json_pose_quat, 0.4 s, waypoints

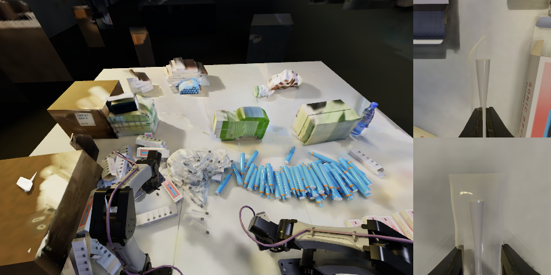R 118 -174 16, 25 5 -97, 19 -98 0, 26. L 358 323 82, 19 20 -96, 68 -73 -2, 2. Camera -98 61 882, 70 -2 -71, -5 -100 -2
{"right": {"position": [0.118, -0.174, 0.016], "rotation": [0.011, -0.987, -0.097, -0.128], "gripper": 0.026}, "left": {"position": [0.358, 0.323, 0.082], "rotation": [0.061, -0.922, -0.360, -0.125], "gripper": 0.002}}

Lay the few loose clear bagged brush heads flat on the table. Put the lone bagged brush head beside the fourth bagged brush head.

{"right": {"position": [0.118, -0.173, 0.016]}, "left": {"position": [0.318, 0.277, 0.078], "rotation": [0.014, -0.987, -0.087, -0.131], "gripper": 0.000}}
